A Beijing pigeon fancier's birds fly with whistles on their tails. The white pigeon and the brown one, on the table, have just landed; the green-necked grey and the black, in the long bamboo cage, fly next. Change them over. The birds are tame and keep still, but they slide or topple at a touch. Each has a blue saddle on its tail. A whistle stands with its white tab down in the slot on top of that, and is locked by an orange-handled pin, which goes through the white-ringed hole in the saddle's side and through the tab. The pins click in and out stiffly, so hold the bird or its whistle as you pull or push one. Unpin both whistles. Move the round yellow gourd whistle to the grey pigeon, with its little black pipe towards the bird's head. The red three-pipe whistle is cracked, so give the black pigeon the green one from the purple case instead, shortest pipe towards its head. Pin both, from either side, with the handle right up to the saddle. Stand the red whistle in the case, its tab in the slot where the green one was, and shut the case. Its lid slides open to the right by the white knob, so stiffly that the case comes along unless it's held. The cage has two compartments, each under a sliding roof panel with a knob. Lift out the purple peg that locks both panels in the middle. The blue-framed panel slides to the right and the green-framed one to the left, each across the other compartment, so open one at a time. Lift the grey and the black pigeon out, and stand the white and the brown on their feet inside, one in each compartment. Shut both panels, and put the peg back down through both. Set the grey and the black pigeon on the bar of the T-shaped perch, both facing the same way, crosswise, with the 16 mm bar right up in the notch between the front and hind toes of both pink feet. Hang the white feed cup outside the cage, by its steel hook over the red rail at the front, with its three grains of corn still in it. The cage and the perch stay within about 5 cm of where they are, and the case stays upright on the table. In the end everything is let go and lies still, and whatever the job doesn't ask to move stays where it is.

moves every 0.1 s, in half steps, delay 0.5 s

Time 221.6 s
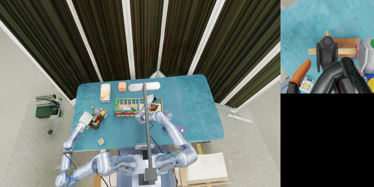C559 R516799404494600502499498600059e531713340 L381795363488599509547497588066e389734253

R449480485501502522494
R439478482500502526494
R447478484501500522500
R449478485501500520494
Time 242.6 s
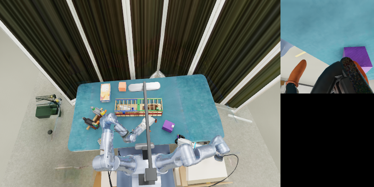C559 R576825333498595532400500493033e616736298 L516812354546584469555501584085e443723339

L459500487508504507500
R496498500 L459500487508504507500
R496498500 L443500484511506511500
R498496500 L427504479511506513500
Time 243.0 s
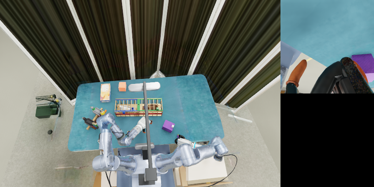C559 R576827333498594533400500492033e615739297 L505812352538589474558499582081e439723338

L459500487508504507500
L459500487507504509494
L445500484511506511494
L429504479511506513500
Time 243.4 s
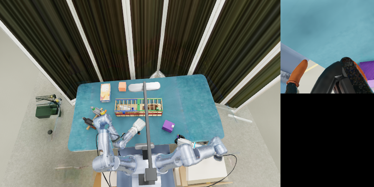C559 R576828334497594534400500492033e614740297 L494813349531593479560498580079e435724338

L457502487506502506500
L459500487506502506500
L445500482511506511500
L427504479511506513500
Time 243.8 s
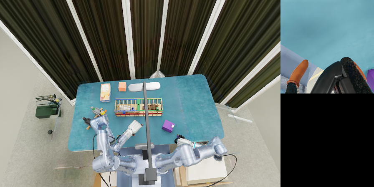C559 R576827334497594534400500492033e614740297 L483813346524596485563497577075e430726336

L459502485506504506500
L459500489507504509494
L445500484511506511494
L427504481513506513500e452516471
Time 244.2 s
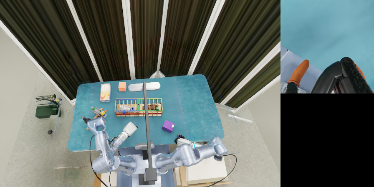C559 R576827334497594534400499491033e614740297 L472813343517598490566496575074e425729334

L457502489508504507500e465508478
L457500489508502507500
L445500484511506511500
L427504479511506513500
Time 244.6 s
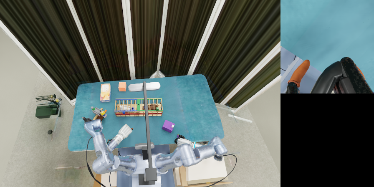C559 R576827334497594534400499491033e614740297 L461813340509599496569496573069e420731331

L459502487508504507500
L457500489507504509494e462496469
L445500484511506511494e453494461
L425502481513504515500
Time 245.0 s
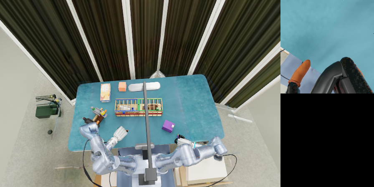C559 R576827334497594534400499491033e614740297 L450814337502600503571496570068e413733327

L457502487507502509500
L459500489508504507500
L445500484509506509500e463494459
L427502479511506513500e455492449
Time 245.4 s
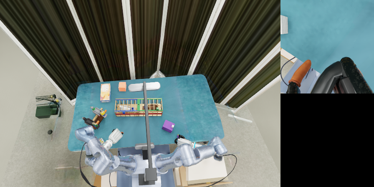C559 R576827334496594534400499491033e614740297 L439814334496599510574496567063e406735321

L455502487507504509500
L457502487507504509494
L449502485509506511494
L441502482509506511500
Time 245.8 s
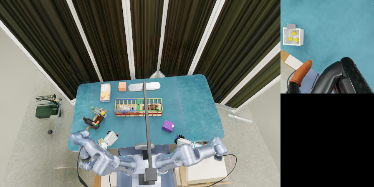C559 R576827334496594534400499491033e614740297 L429814332489598517576497565062e400735315

L455500487508504507500e475494458
L470512492506502506500e480498463
L482522495
L492524495502502502500
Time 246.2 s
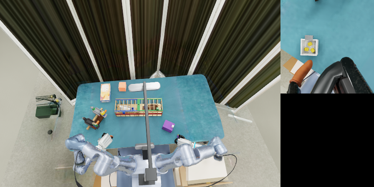C559 R576827334496594534400499491033e614740297 L418815329483596523578499562058e394734307

L494522498
L494518498
L496516498
L496514496502500500500
